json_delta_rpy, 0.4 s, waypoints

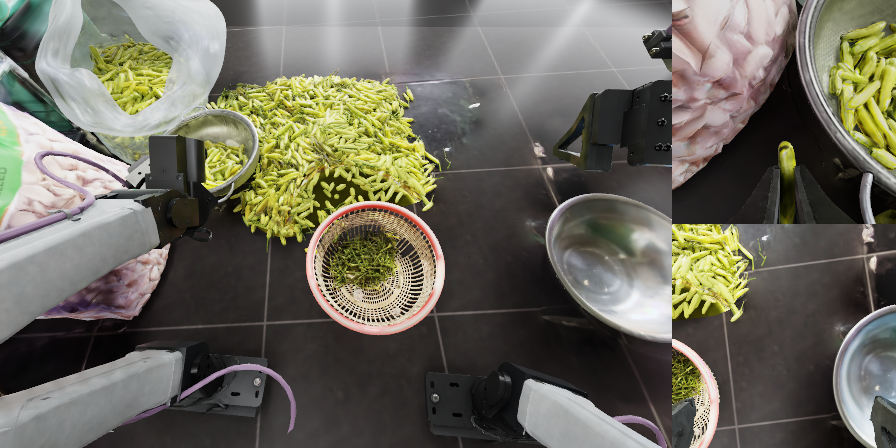R 272 -276 317, 48 1 -88, 0 -100 -1, 90. L 288 339 104, 40 58 -71, 83 -56 2, 7. Camera 48 -2 562, 43 6 -90, 7 -100 -4

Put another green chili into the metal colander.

{"right": {"position": {"x": -0.1, "y": 0.1, "z": 0.1}}, "left": {"position": {"x": 63.8, "y": 23.1, "z": 38.2}, "rotation": {"roll": -8.2, "pitch": 7.3, "yaw": 8.0}, "grip": 0.06}}
